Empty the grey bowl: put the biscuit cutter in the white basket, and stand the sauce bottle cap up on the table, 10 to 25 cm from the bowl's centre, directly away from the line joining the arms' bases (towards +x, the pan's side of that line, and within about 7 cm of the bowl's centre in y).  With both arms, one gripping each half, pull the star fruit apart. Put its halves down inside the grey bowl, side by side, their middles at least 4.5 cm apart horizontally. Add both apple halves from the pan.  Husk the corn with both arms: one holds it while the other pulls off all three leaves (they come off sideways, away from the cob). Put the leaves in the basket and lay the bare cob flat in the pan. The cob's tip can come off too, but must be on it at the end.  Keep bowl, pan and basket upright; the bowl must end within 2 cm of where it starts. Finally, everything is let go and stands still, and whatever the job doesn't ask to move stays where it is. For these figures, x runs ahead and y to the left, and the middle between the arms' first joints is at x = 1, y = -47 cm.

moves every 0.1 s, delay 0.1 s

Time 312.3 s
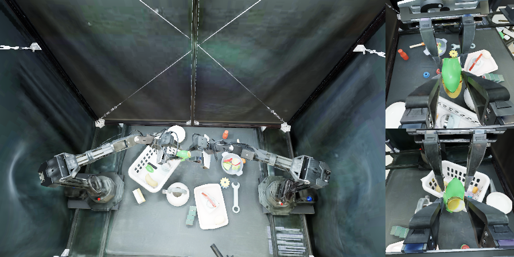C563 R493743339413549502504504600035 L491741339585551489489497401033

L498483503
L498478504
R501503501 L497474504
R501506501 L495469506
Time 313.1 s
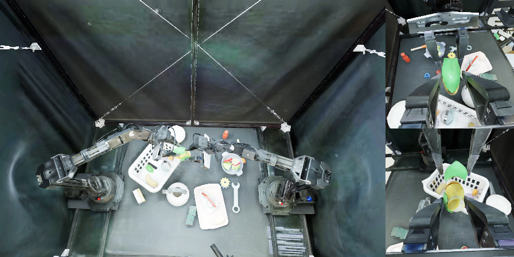C563 R493740339412548502504503600035 L488730339584552487487496401033

R501508501 L492485506
R500509501 L495490506500498498490
R500509501 L498494505
R500508500 L499494505500498499504
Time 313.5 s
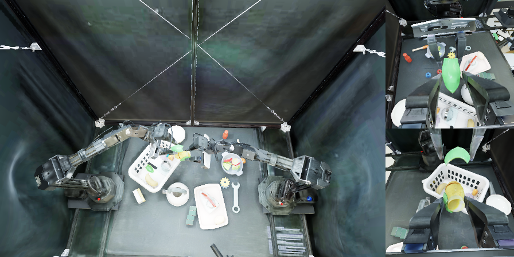C563 R493740339412548502504503600035 L486726340584552487487497401033

R501508501 L499495505
R501508501 L499496504500498499490
R501508501 L499496504
R501508501 L499495504500498498504
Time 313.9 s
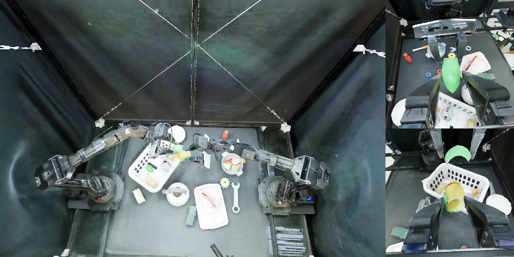C563 R493740339412548502504503600035 L486726340584552487487497401033

R501508501 L499496504
R500507501 L499496504500499499490
R500504500 L499497504
R500502500 L499497504500499499504
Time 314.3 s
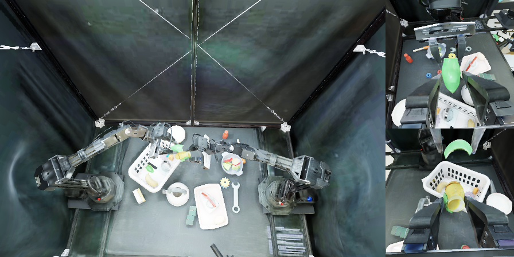C563 R493742339413549501504504600035 L486725340585551488487497401033

L499497505
L499496505500498499490
L499497505
L499496505500498499504
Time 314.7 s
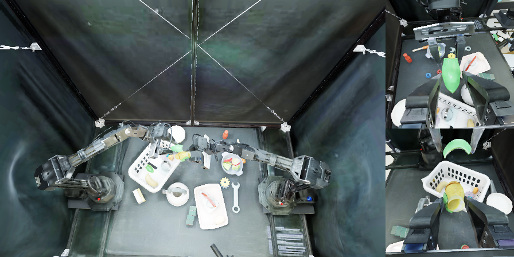C563 R493742339413549501504504600035 L486725340585552487487497401033

L499496504
L499496504500499499490
L499496504
L499497504500498499504
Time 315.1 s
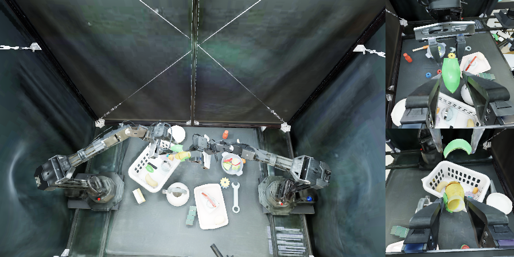C563 R493742339413549501504504600035 L486726340585552487487496401033

L499497505
L499496504500499499490
L499496504
L499497504500499499504
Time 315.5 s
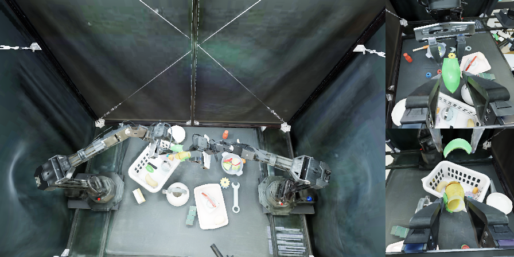C563 R493742339413549501504504600035 L486726340585552487487497401033

L500496505
L500496505500498498490
L490508508504501504505
L480519512507504509500
